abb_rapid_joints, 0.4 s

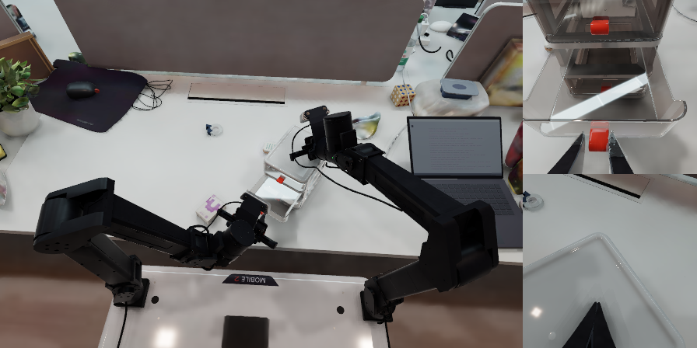R joints 25 83 58 -14 0 -1, 389 -127 168, 70 33 -64, 43 -90 1, 0. L joints -76 87 28 27 -42 -20, 203 -6 84, 79 -44 -43, -50 -87 -1, 15. Camera -164 -14 828, 55 1 -83, 5 -100 2
T_ROB_R: MoveAbsJ [24.7,82.8,58.3,-13.6,0.1,-1.1], vmax, fine, tool0;
T_ROB_R: g_MoveTo 0.0;
T_ROB_L: MoveAbsJ [-75.6,87.4,27.6,27.4,-41.9,-19.8], vmax, fine, tool0;
T_ROB_L: g_MoveTo 15.2;

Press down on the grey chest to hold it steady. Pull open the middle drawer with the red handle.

T_ROB_R: MoveAbsJ [25.0,83.2,58.7,-15.2,0.6,-0.8], vmax, fine, tool0;
T_ROB_L: MoveAbsJ [-79.3,83.6,25.1,23.4,-44.4,-23.1], vmax, fine, tool0;
T_ROB_L: g_MoveTo 0.0;
